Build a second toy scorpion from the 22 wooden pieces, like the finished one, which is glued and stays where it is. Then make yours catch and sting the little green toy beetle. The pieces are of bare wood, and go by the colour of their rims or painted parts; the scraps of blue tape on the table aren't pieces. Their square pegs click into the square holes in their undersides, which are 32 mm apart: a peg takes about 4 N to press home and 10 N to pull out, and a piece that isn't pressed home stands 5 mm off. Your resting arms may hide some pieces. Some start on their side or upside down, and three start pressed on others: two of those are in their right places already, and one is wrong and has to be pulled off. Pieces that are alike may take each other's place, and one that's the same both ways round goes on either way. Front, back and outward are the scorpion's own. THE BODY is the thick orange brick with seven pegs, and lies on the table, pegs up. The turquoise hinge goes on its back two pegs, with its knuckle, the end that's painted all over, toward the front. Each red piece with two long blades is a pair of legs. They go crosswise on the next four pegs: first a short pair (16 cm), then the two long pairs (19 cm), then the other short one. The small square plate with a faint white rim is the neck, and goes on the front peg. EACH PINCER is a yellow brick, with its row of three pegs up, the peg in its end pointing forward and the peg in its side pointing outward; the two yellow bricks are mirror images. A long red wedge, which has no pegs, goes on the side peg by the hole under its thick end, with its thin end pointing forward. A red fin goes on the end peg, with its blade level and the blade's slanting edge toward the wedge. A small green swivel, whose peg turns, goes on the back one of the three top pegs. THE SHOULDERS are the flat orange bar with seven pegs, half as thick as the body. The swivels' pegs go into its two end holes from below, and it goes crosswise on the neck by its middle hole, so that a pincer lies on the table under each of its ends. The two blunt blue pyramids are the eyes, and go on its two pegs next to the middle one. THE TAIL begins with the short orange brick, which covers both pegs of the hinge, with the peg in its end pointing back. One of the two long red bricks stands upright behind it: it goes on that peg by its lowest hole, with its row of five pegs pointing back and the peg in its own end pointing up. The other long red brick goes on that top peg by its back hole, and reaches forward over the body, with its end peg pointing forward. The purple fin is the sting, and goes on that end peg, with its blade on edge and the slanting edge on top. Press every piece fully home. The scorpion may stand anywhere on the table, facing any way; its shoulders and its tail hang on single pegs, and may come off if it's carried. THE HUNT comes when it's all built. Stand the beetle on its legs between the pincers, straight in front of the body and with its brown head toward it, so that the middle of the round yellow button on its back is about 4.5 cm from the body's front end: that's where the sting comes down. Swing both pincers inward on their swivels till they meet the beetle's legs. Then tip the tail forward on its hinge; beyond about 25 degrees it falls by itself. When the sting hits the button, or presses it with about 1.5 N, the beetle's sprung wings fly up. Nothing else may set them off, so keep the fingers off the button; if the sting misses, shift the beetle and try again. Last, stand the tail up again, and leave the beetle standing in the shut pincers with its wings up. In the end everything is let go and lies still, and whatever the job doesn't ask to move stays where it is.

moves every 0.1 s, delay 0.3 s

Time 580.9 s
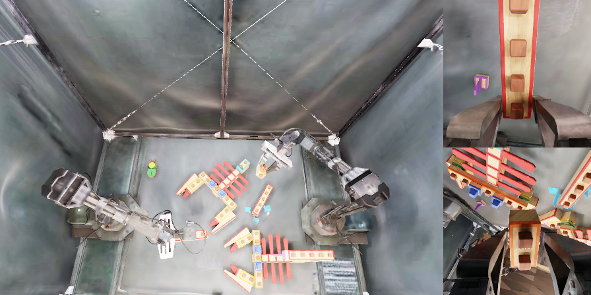C564 R546765348441572463578539450031 L457775281507600503488498599031

R474487491489502502490 L529475514501492495490
R469485489487503502490 L534470518501490495490
R478489490491501502490 L525477514500493496490
R479488491491501502490 L524477516500493495490
R476488491490501502490 L527474519501492494490
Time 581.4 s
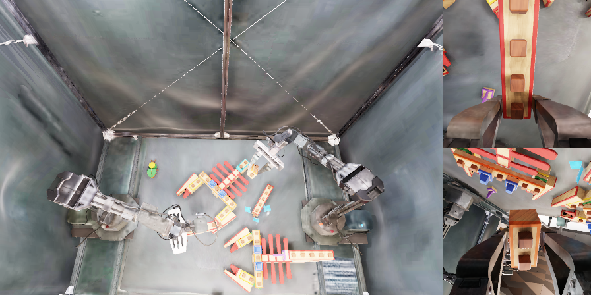C564 R536761345436563456573532440031 L469767286511599505478498597031

R472486489488501502490 L532469523501490494490
R479489490492500502490 L522476518501492495490
R481489490492500501490 L521476519501492495490
R480487490490501501490 L523473522501491494490
R477487489489501501490 L527469527501490494490
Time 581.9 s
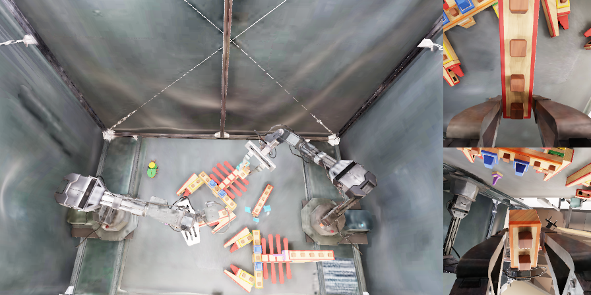C564 R526758342434555449571523433031 L479760292514599508467497594031

R476487487488500501490 L527467533501488494490
R476487487489500501490 L525467533501488494490
R480488487490499501490 L521470530502490494490
R480489487490499501490 L519471531502490494490
R480491487490499501490 L519469533502489494490
